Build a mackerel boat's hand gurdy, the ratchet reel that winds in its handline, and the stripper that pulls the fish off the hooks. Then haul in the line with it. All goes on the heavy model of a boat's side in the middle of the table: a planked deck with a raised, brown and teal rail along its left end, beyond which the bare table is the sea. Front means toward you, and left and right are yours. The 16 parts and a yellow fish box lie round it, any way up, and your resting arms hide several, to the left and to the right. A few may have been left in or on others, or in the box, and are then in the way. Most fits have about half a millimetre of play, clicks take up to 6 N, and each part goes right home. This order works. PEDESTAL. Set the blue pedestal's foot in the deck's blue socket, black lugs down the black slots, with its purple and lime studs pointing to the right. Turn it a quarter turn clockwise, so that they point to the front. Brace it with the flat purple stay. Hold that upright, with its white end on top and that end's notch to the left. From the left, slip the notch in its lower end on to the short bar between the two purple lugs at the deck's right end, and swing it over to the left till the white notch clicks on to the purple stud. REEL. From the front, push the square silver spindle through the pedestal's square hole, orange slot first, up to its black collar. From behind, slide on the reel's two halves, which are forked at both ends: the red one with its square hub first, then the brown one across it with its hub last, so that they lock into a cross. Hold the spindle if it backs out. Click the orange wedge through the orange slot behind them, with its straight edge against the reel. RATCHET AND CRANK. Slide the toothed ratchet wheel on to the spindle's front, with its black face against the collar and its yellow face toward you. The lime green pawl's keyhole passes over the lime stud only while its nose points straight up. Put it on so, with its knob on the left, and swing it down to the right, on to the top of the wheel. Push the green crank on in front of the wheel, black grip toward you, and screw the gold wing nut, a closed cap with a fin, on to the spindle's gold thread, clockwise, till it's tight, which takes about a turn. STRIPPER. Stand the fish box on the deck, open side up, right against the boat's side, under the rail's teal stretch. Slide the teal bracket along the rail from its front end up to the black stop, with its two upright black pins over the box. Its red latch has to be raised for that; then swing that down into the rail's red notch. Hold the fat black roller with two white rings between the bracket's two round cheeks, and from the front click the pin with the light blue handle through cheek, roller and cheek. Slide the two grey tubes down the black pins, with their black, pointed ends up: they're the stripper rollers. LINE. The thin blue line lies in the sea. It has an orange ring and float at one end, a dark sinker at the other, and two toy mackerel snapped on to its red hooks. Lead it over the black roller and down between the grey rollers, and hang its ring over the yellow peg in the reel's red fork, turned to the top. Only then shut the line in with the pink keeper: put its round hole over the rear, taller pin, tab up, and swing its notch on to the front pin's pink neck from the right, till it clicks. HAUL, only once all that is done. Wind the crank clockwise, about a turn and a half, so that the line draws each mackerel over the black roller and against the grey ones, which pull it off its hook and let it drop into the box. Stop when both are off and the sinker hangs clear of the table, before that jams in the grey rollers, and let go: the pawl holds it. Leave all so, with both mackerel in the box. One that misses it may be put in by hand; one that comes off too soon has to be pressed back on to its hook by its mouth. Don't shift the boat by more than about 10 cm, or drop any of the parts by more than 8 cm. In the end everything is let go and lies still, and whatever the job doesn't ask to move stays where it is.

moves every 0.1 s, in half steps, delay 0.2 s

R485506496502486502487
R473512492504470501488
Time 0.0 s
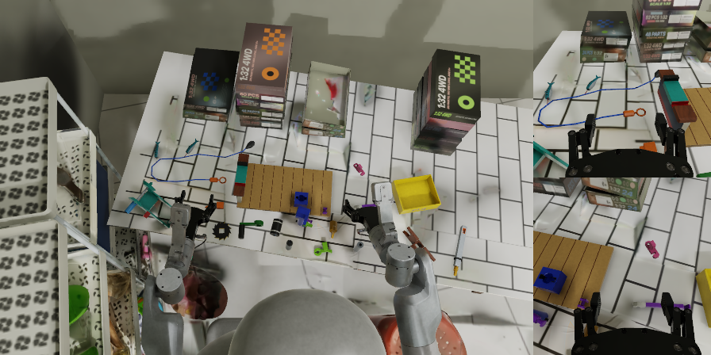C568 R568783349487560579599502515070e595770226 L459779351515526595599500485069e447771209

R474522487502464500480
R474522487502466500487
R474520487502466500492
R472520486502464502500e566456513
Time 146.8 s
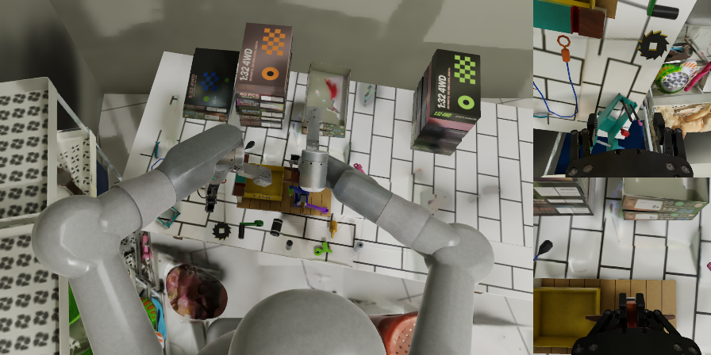C568 R532779380504586551600501491011e594717300 L466773347479598498508500400065e433674296

R502504498
R502506498
R502504498
R502504498
R502504500
R502504500
R502504498
R500502500 L505524489500514502500
R500500500 L509548479501528506500
R500500500500500500514 L512564466499532508500
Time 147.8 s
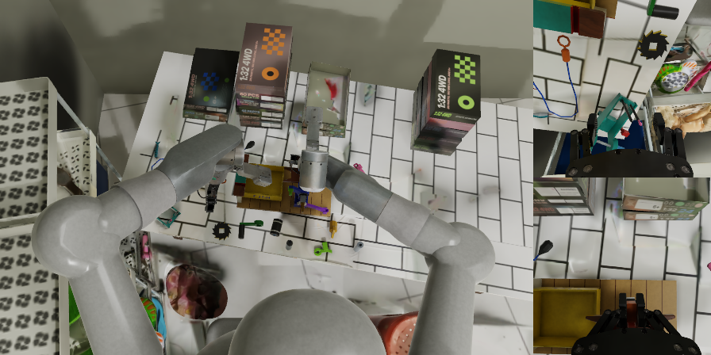C568 R532779380504586551600501491011e594716300 L466773347479598499506500400065e433675296

R500500500500500500514 L513564464499534508500
R500470502500500500511 L514560466499532508500
R499436506 L512556468499530506500e496538513
R495434511 L507542477499522504500e489536510
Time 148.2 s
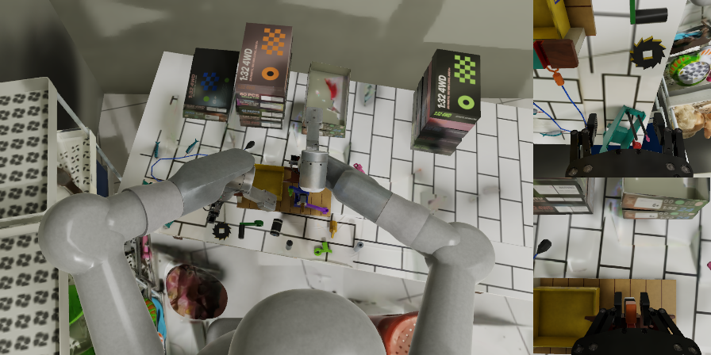C568 R532779379505586550600500491022e594716300 L469784343474596506484502401065e434678298

R496452497510496511512 L510548470499520504500
R497466480513494518512 L512554470501528506500
R504478467518492526519 L515564462499534508500
R503490459520490532513 L513564464499534508500e508546513
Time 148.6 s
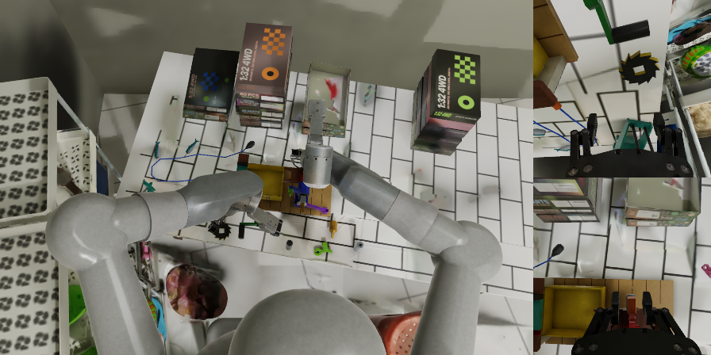C568 R531770379500585553600505493030e598713299 L470793339472595513466502406065e434684300

R508500453518490532519 L509540475499520504500e497540508
R508500453518490532513 L503518479
R506498455518490532519 L499502496
R508500453518490532513
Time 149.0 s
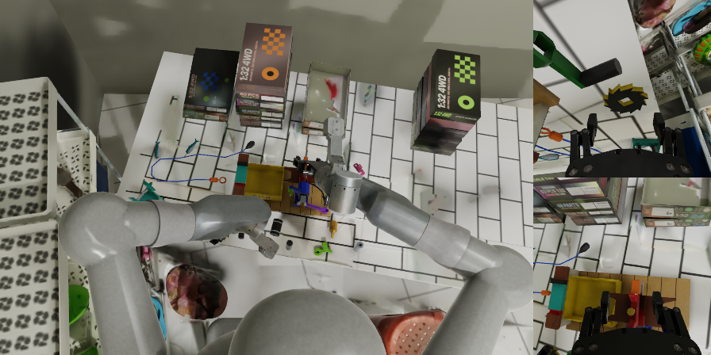C568 R531767371478574564596527502052e614717288 L473802334470594518449500414065e436689302

R508500453518490532508
R510502452518492532500 Le488518500
R510504452518492530500 Le486520500
R509506450518490530500 L501504496
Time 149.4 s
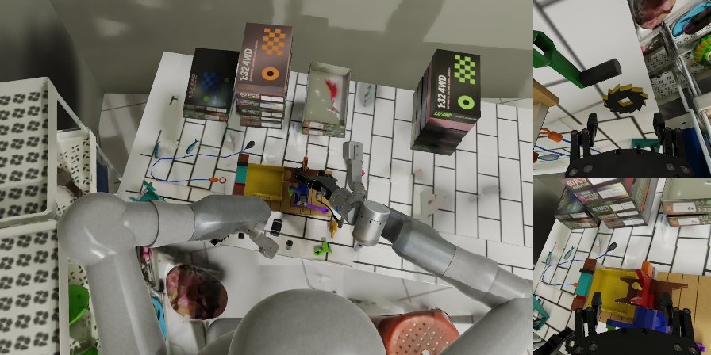C568 R532766362457556571587548515068e627721273 L472802334470594518449501414065e435690302

R508504453518490530500
R510506452518492530500
R508504453518492530500
R508506453516490530500
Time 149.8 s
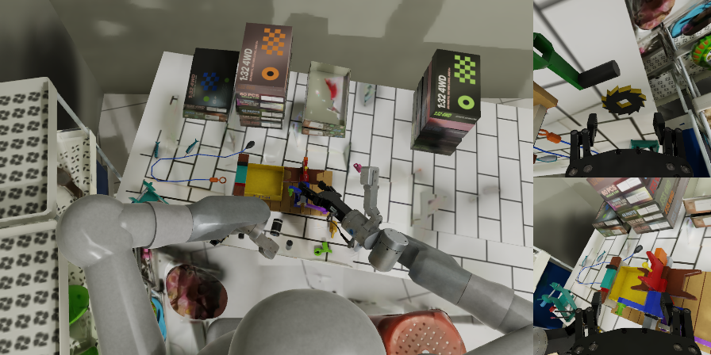C568 R533766353442533574572563529068e634722260 L473802334471594517450500414065e434692302

R508506455516490530500e505522465
R510508456518492530500e500528472
R508508457518492532500 Le492512499
R506508457516492530500 Le492512499
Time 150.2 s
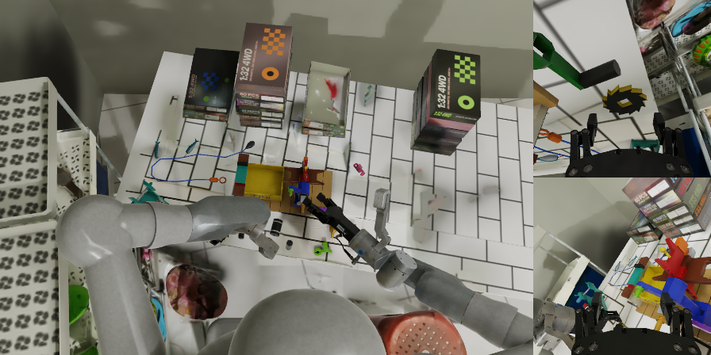C568 R534765344431508572553572543068e636725253 L473802334470594518449500414065e434692302

R505506461516492528500
R504504467513492524500
R501504474511494519500
R500500488506498511500
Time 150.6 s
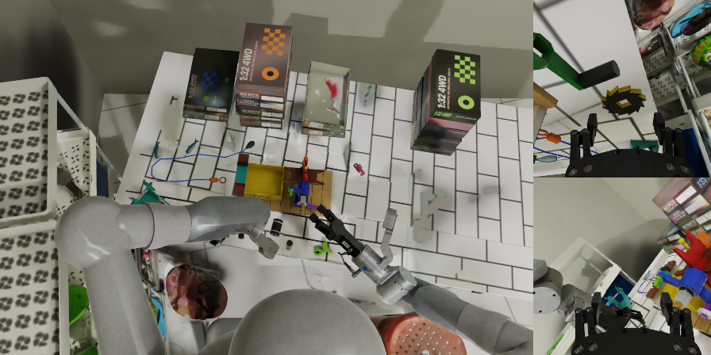C568 R535765335427483567534576556068e635730251 L473803334471594517450500414065e433693301

R501500492505498509500
R501494490508498511500
R500498488508498511500
R500496488508498511500
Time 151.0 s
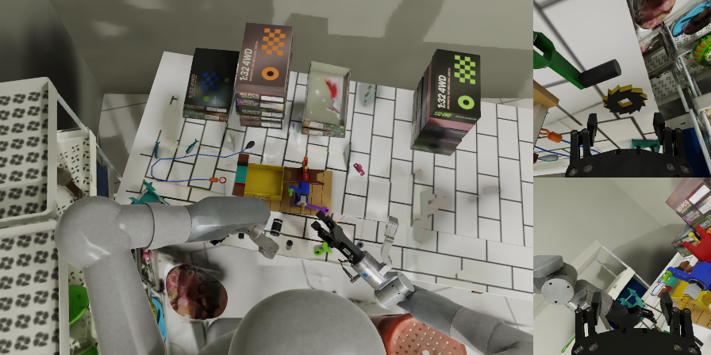C568 R535766331428474564526575560068e633734250 L473802334470594518449500414065e433693301

R503498490507498509500
R501496490507498509500
R499498496503498506500
R498498502
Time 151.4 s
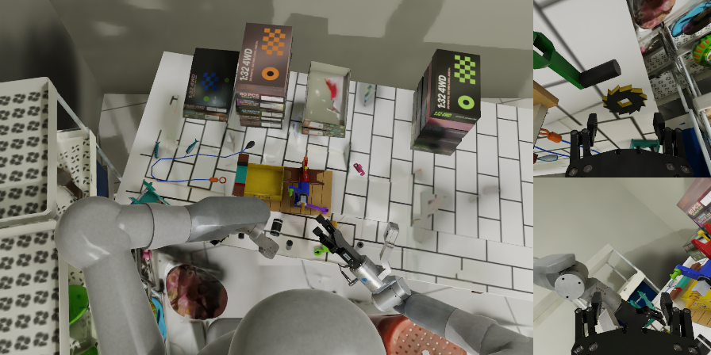C568 R536765328428465561519574565068e631737250 L473802334470594518450500414065e433693301

R501496504
R501494504
R501494504
R501494504
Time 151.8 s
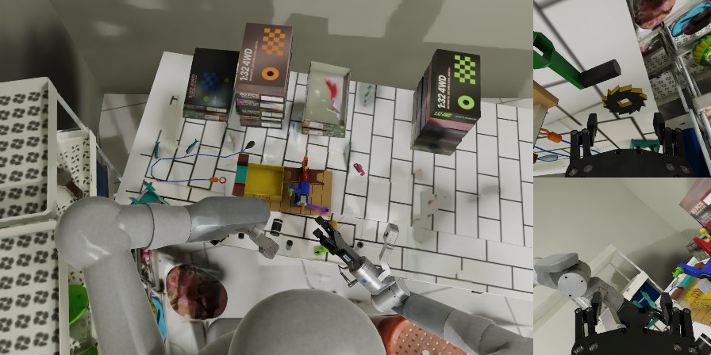C568 R536766327429464560517574565068e631738250 L473802334470594518450500414065e433694301

R500496502
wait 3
L500514500
L502530500
L502534500
L502530498
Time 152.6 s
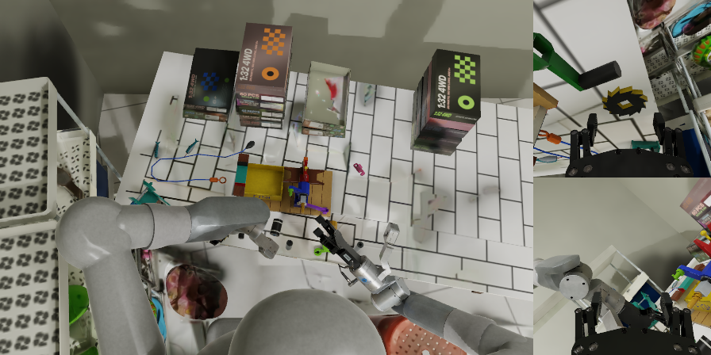C568 R536765328429464560517574565068e631738250 L473804334471594518450501413065e433694302

L500516498500502502476
L500506498500502502476
L500502500500500500483
L500502500500500500488
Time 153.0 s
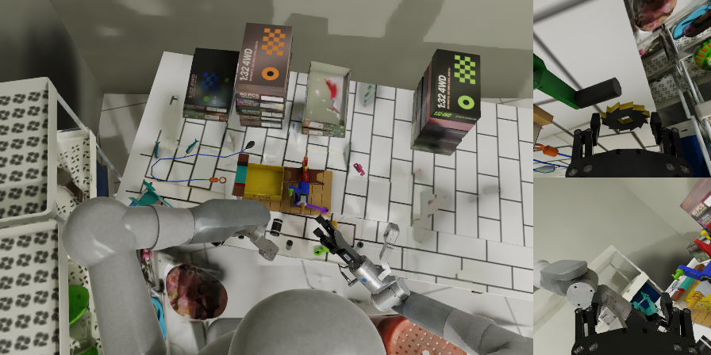C568 R536765328429464560517574565068e631738250 L473808334470594518450500414056e434698302

L500500500500500500488
L500500500500500500488
L500478500
L500456500
L501440504
L501438506
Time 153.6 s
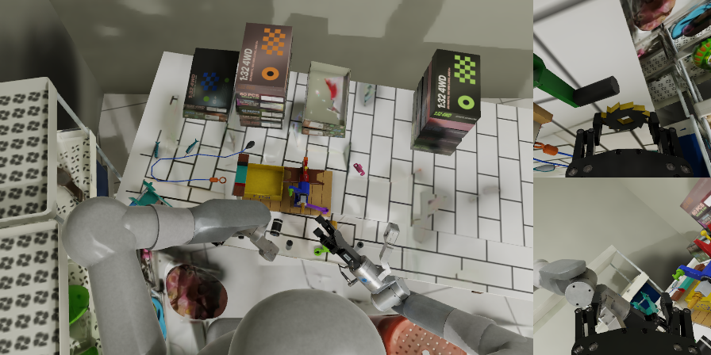C568 R536765328429464560517574565068e631738250 L473806333470594517450500414054e434696302

L501462506
L501484504
L500496500
L500496502
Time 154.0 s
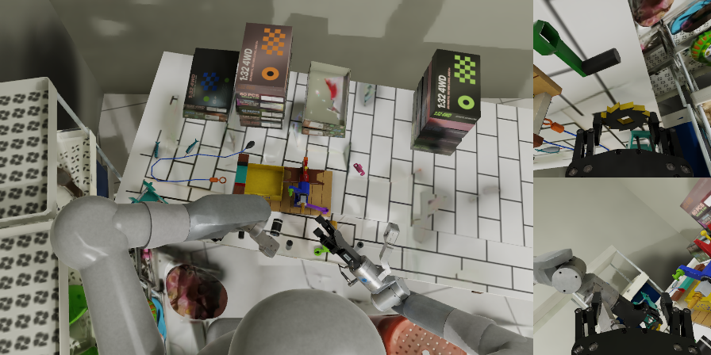C568 R536765328429464560517574565068e631738250 L473798334470594518450500414054e432690301

L500496502
L500496502
hold
hold
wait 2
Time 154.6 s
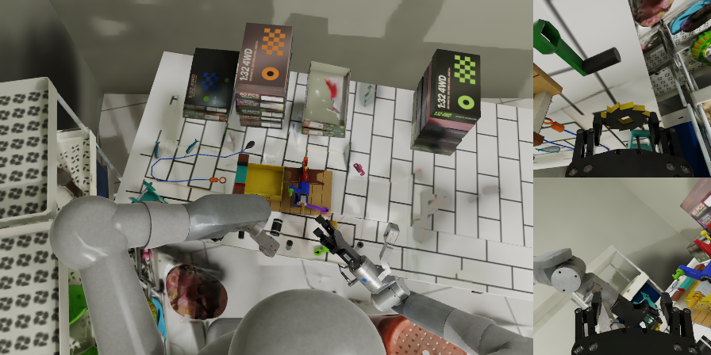C568 R536765328429464560517574565068e630739251 L473797334470594518450500414054e432690301

R478488519502500502500 L518500498493504493490
R459476538 L536502497486510484490
R455474538 L536502499486508484490
R478486519 L540502497483508482490
R493496505 L552502495481512476490
L556498497480514472490
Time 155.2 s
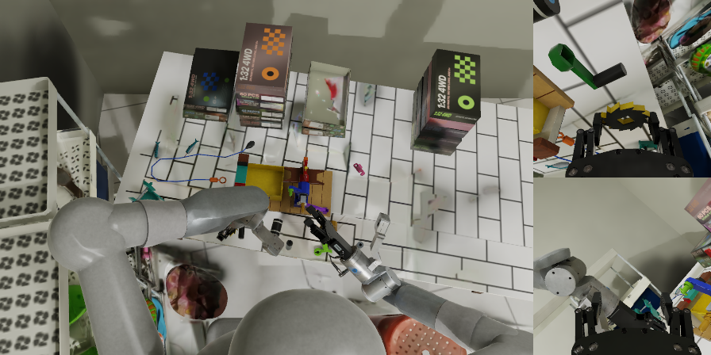C568 R529761333429463560517573566068e628741254 L479797333480598510444498417054e431691300

L554494497480514472490
L554488499482512472490e498506500
L554484499484512470490e500506502
L553478505486514470490
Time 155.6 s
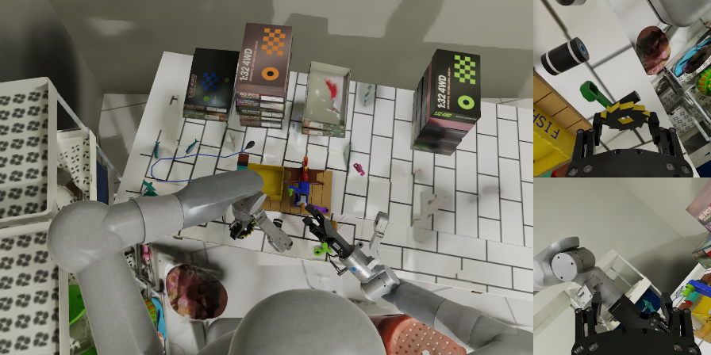C568 R529761334429462560517573566068e628741255 L491796332500600497435498424054e429694300

L553474505488514469490
L549470504490514469490
L549466504490514469490
L545462506490514469490
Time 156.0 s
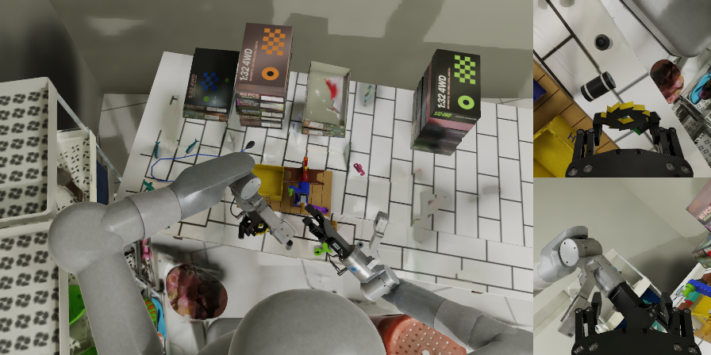C568 R529761334429463560517573566068e628741255 L502791333521597486428506431054e428696300

L545460506492514467490
L542456509495512466490
L538454509495512466490e500504500
L534450510497512466490e502502500
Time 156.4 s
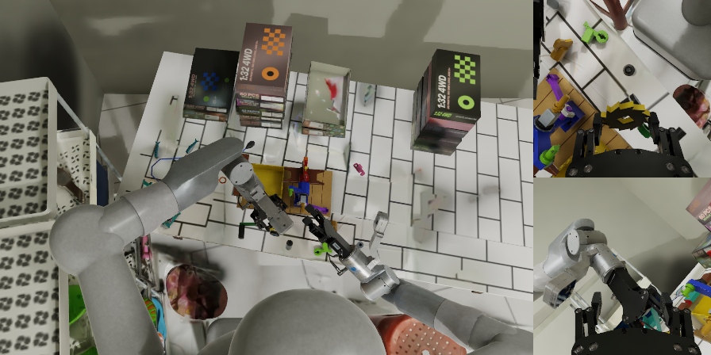C568 R529761334429463560517573566068e628741255 L512782334541588477423520439054e428699300

L528448514500514468490
L526448513502512469490
L520458511503508475490
L517466508501506480490
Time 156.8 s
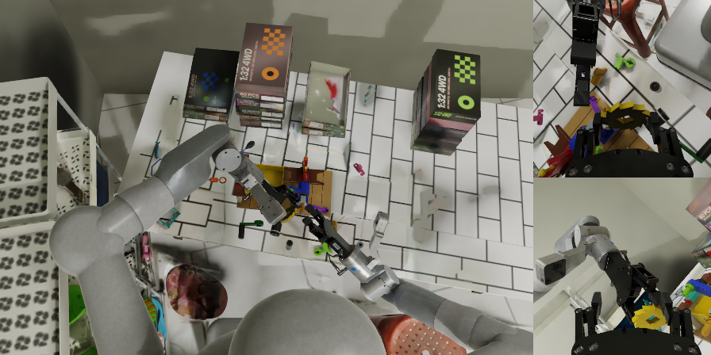C568 R529761334429463560517573566068e628741255 L519771336559575470425538446054e427700300

L509482505500504488490
L506488501499504490490
L508484501499504490490e506492503
L508484503501504490490e508488503
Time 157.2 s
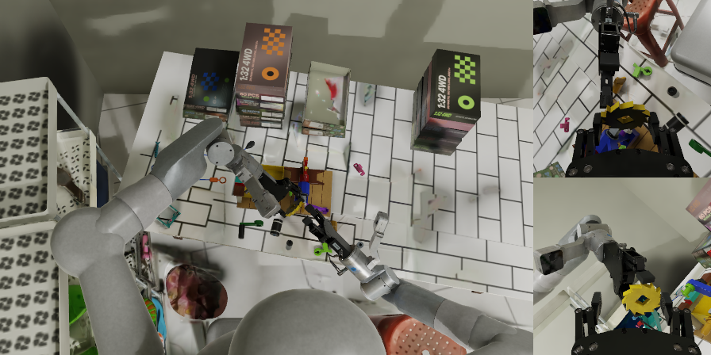C568 R529761334429463560517573566068e628741255 L521764337566568469428548450054e427701300

L506488503503504492490
L506488503501502494490
L506488503499502494490
L508488501501504492490
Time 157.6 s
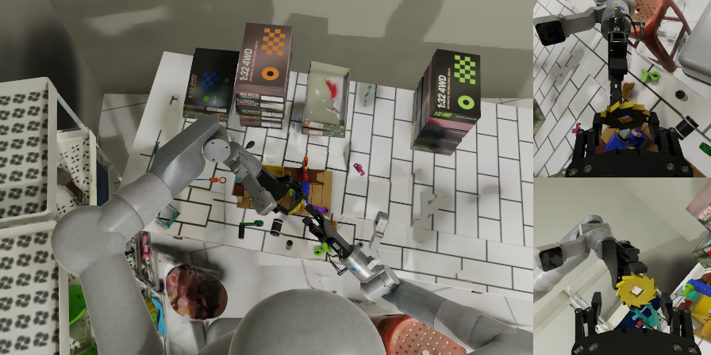C568 R529761334429463560517573566068e628741255 L522761338570563467430553452054e428700300

L506492501501504494490
L506496499e506492503
L504500497e506490501
hold
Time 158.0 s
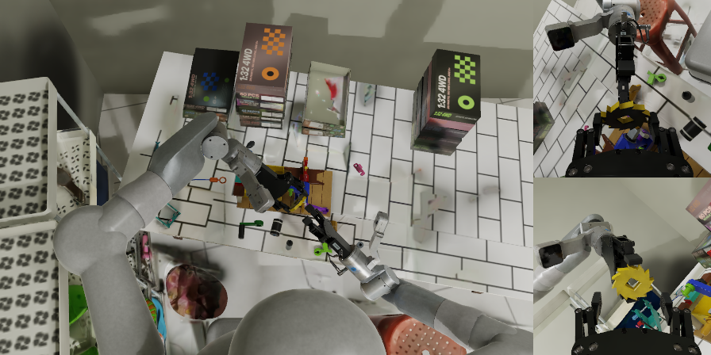C568 R529761334429463560517573566068e628741255 L523758338572560466431556454054e428701301

hold
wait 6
R491496509
R484492516
R484490516
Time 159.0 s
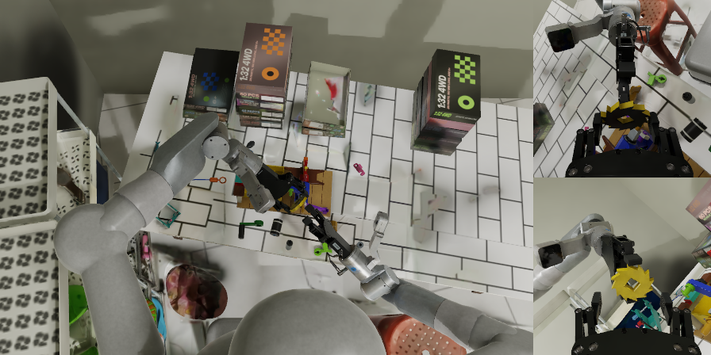C568 R529761334429463560517573566068e628741255 L524758338572560466431556454054e429700301

R491492509
R493494509
R491494509
R489492512
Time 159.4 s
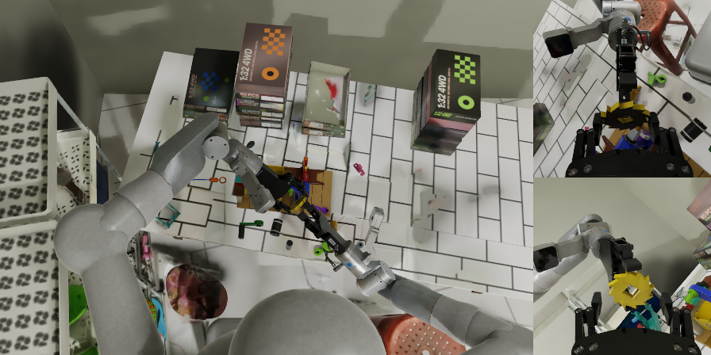C568 R526760337429463560517573566068e626742257 L524758338572560466431556454054e429700301

R491492511
R491492511
R493494507
R497496504500500500473
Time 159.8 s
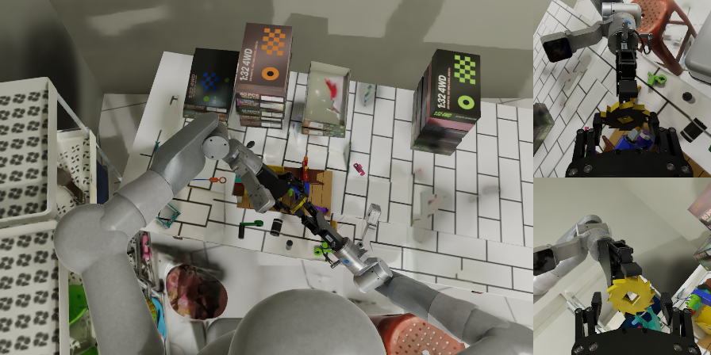C568 R524759339429463560517574566068e625742258 L524758338572560466431556454054e429700301

R500498502498500500473
R500498502500500500482
R500498502500500500488
R500498500500500500488
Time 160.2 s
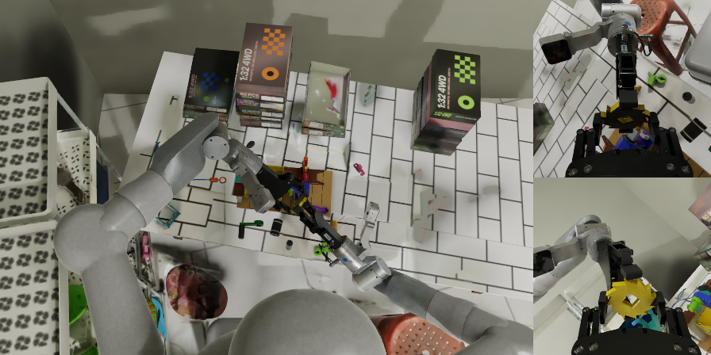C568 R523759339429463560517574566054e625742259 L524758338572560466431556454054e429700301

R500498500500500500488
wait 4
L500500500500500500515
L500500500500500500515
L500500500500500500512
hold
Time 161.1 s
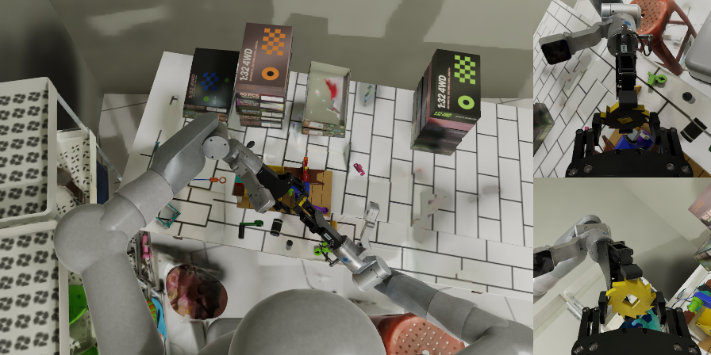C568 R523759339429463560517574566054e625742259 L524758338572560466431556454060e429699301

hold
hold
hold
L478484513498498500488
L457468526498494502488
